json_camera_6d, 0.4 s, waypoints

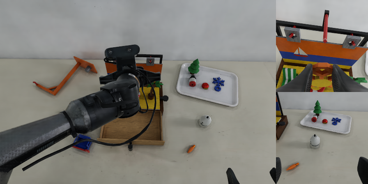R 277 199 411, 1 -56 83, 100 -1 -2, 100. L -19 -61 535, 4 -32 95, 100 -6 -6, 26. Camera 628, 0 -58 -81
{"right": {"position": [0.277, 0.199, 0.411], "rotation": [-0.020, -0.830, -0.557, 1.000, -0.011, -0.019], "gripper": 0.100}, "left": {"position": [-0.019, -0.061, 0.535], "rotation": [-0.076, -0.945, -0.318, 0.996, -0.060, -0.060], "gripper": 0.026}}

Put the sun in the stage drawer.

{"right": {"position": [0.277, 0.199, 0.411], "rotation": [-0.020, -0.830, -0.557, 1.000, -0.011, -0.019], "gripper": 0.100}, "left": {"position": [-0.008, -0.011, 0.557], "rotation": [-0.445, -0.895, 0.018, 0.887, -0.444, -0.125], "gripper": 0.021}}
